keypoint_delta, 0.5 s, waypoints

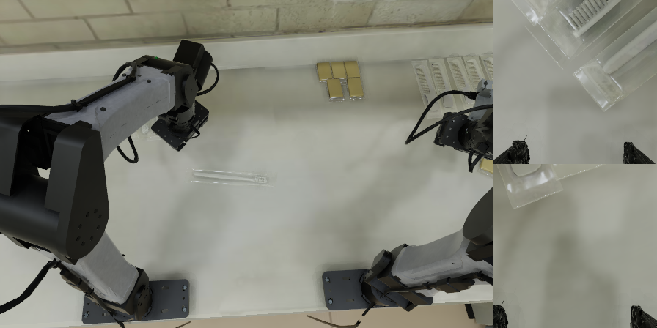R 440 643 331, 18 88 44, 94 -2 -35, 62. L -153 641 341, -16 97 16, 62 -3 79, 47. Camera 702, -2 92 39, 100 2 0

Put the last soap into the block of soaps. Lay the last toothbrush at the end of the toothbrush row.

R547498454501495511506498500 L531484462485505491517501463
